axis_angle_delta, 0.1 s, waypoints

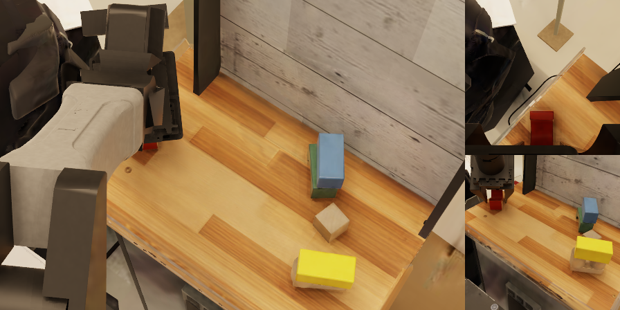R 273 175 24, 40 38 -83, 68 -73 0, 45. Camera -16 -172 819, 37 27 -89, 59 -81 0

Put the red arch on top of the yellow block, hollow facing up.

position: 0.1 0.1 -0.3; rotation: -0.13 -0.34 -0.93 0.2; gripper: 4.4
